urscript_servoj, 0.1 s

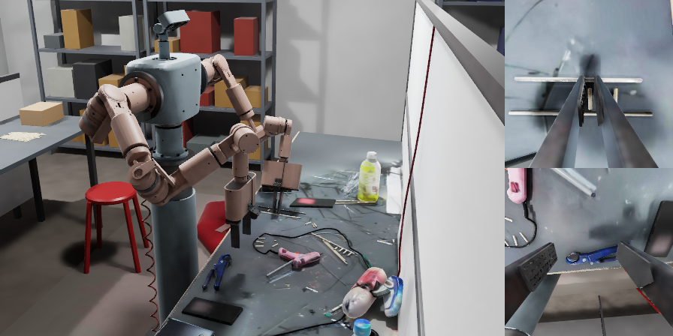R joints -39 57 57 -95 56 120 37, 432 -362 125, 0 0 -100, -1 -100 0, 81. L joints -117 -87 147 -99 -37 87 25, 402 85 18, 0 -42 -91, -100 -1 0, 10. Camera 950 -1675 861, -32 88 -34, 94 34 0
servoj([-0.6800, 0.9953, 0.9875, -1.6626, 0.9817, 2.1008, 0.6445]) # right
rq_move(3) # right
servoj([-2.0381, -1.5135, 2.5649, -1.7193, -0.6421, 1.5205, 0.4449]) # left
rq_move(223) # left

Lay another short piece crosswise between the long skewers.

rq_move(0) # right
servoj([-2.0350, -1.5129, 2.5663, -1.7172, -0.6418, 1.5193, 0.4468]) # left
rq_move(214) # left
